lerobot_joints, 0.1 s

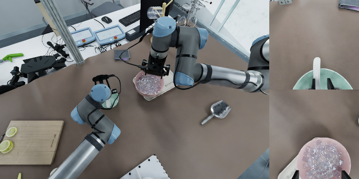R joints 50 -71 119 -106 122 -83, 453 -331 215, -1 0 -100, 74 67 0, 87. L joints -28 -148 -66 -114 -86 -57, 572 -64 69, 45 -12 -88, -27 -96 0, 28. Camera 153 -21 799, 42 -26 -87, -52 -85 0
{"right_j1.pos": 50.3, "right_j2.pos": -71.1, "right_j3.pos": 119.3, "right_j4.pos": -106.3, "right_j5.pos": 122.2, "right_j6.pos": -83.1, "right_grip.pos": 99, "left_j1.pos": -28.1, "left_j2.pos": -148.4, "left_j3.pos": -66.3, "left_j4.pos": -113.6, "left_j5.pos": -85.7, "left_j6.pos": -56.5, "left_grip.pos": 32}

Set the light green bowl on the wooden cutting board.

{"right_j1.pos": 50.3, "right_j2.pos": -71.1, "right_j3.pos": 119.3, "right_j4.pos": -106.3, "right_j5.pos": 122.2, "right_j6.pos": -83.1, "right_grip.pos": 100, "left_j1.pos": -28.1, "left_j2.pos": -148.4, "left_j3.pos": -66.3, "left_j4.pos": -113.6, "left_j5.pos": -85.7, "left_j6.pos": -56.5, "left_grip.pos": 32}
